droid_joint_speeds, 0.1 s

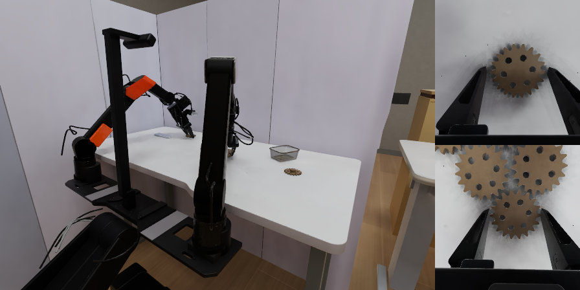R joints 27 108 -56 5 4 -11, 345 -139 17, 39 31 -86, 62 -78 0, 62. L joints -12 131 -102 26 -6 9, 515 214 14, 46 -18 -87, -37 -93 0, 71. Camera -358 -608 306, 78 56 -28, 58 -81 0

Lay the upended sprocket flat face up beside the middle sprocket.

[-0.01, -0.02, -0.05, 0.09, 0.00, -0.01, 0.20, -0.02, 0.02, -0.08, 0.08, 0.05, -0.04, 0.53]
